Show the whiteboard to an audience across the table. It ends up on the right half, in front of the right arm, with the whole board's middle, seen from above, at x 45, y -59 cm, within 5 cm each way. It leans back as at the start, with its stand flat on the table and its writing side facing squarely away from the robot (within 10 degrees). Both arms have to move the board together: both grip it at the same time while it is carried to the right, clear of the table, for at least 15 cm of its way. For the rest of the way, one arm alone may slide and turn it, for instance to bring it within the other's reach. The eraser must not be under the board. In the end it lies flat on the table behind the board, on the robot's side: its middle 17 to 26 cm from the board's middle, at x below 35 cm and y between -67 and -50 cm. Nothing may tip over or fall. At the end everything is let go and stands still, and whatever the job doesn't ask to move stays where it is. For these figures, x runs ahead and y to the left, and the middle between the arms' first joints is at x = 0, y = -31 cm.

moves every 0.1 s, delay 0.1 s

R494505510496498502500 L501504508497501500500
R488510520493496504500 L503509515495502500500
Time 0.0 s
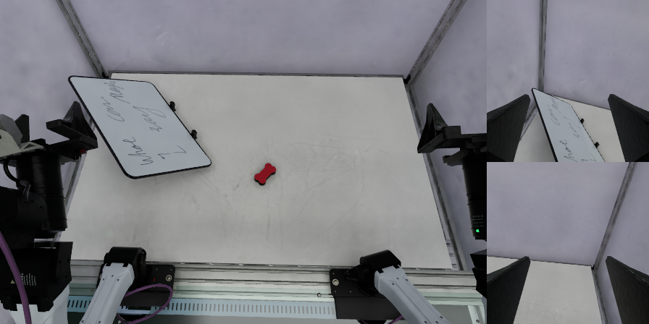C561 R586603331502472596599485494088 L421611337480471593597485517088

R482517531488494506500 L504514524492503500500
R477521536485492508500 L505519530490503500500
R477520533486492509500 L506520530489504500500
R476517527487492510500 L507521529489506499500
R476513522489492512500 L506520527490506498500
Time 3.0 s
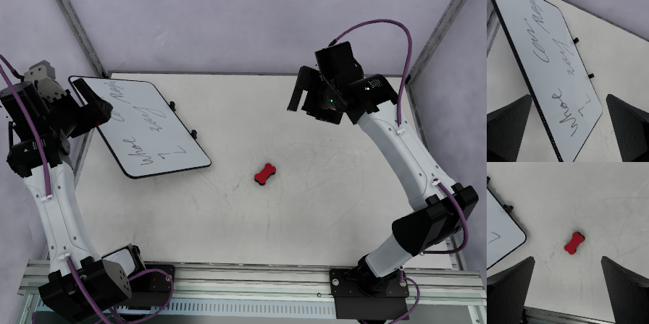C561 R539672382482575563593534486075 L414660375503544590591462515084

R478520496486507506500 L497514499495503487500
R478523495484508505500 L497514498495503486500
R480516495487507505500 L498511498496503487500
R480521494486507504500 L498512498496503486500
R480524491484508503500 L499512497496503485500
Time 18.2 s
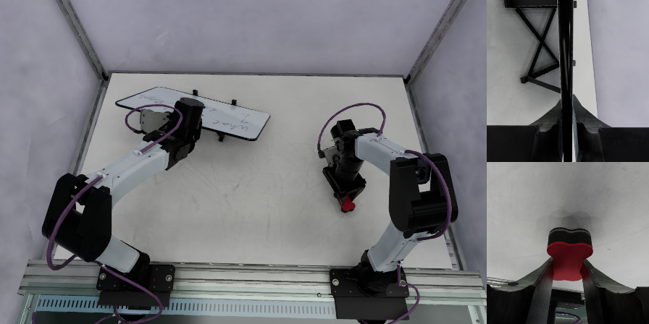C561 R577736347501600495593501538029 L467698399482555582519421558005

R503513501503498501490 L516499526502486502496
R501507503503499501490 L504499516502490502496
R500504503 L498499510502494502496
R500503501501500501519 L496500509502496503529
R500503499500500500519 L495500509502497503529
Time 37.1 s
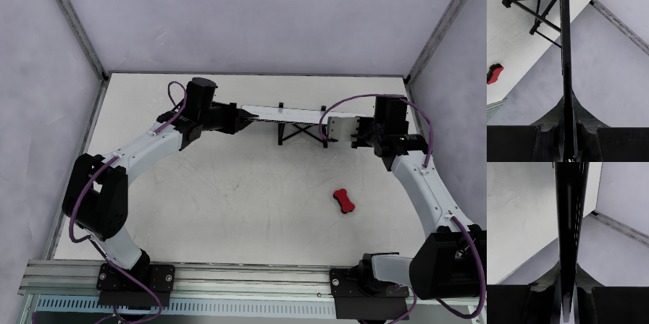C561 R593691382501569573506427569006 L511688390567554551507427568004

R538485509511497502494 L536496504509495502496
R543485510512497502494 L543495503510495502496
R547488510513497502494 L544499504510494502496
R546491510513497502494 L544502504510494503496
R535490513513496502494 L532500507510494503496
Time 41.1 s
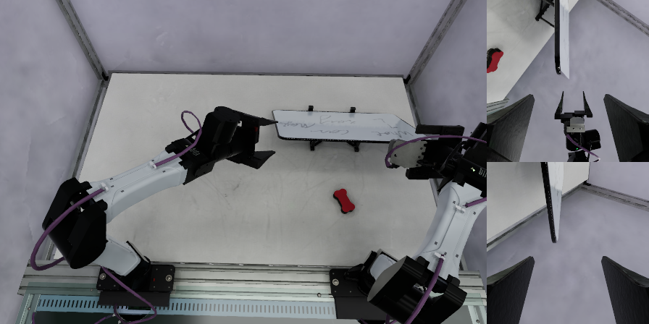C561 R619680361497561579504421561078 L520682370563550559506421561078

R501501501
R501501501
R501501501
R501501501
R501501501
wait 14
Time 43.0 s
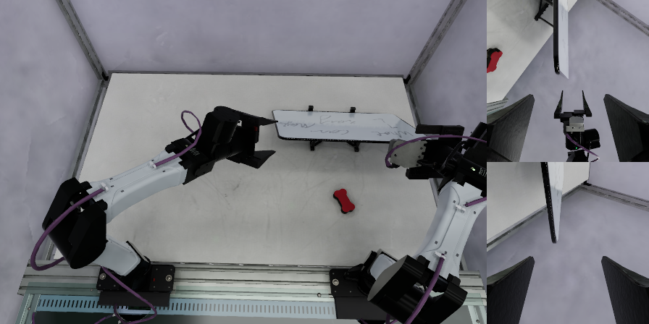C561 R619680361497561579504421561078 L520682370564549559505420560078

hold
hold
hold
hold
hold
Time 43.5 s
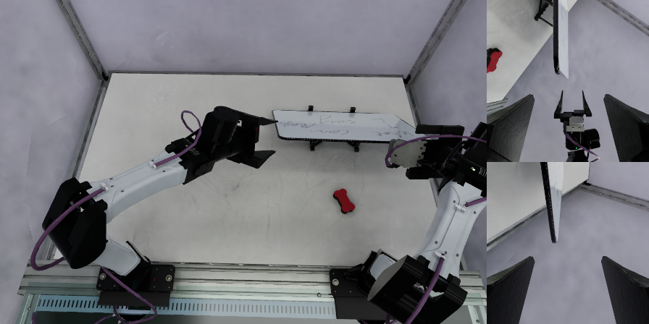C561 R619680362497561579504421561078 L520682370564549559505420560078

done
